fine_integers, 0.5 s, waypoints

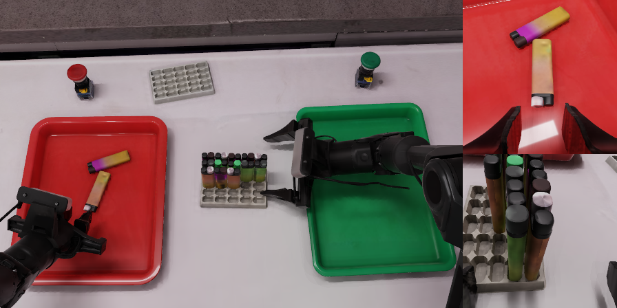R 373 -90 27, 19 83 -52, 98 -15 12, 100. L 291 246 44, 66 -22 -72, -31 -95 0, 33. Camera -2 0 871, 43 -2 -90, -6 -100 0
37343,-9027,2708,-17181,-15887,-10832,9957,29148,24642,4438,27718,-4466,11179,3278

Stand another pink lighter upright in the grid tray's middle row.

37248,-9413,2209,-17340,-16008,-10637,9980,32033,23527,1340,27517,-4560,11587,3382
